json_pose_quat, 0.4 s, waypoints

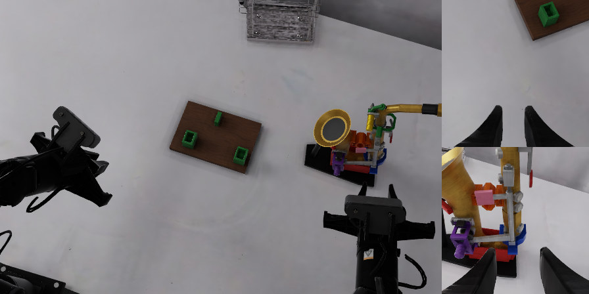R 365 -224 146, 91 6 -42, 18 -95 24, 33. L 255 242 135, 49 -20 -85, -37 -93 0, 18. Camera 91 -45 899, 32 12 -94, 34 -94 0
{"right": {"position": [0.365, -0.224, 0.146], "rotation": [0.055, 0.829, 0.143, 0.538], "gripper": 0.033}, "left": {"position": [0.255, 0.242, 0.135], "rotation": [0.052, 0.944, -0.181, 0.270], "gripper": 0.018}}

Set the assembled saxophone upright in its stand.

{"right": {"position": [0.360, -0.224, 0.146], "rotation": [0.055, 0.834, 0.144, 0.530]}, "left": {"gripper": 0.017}}
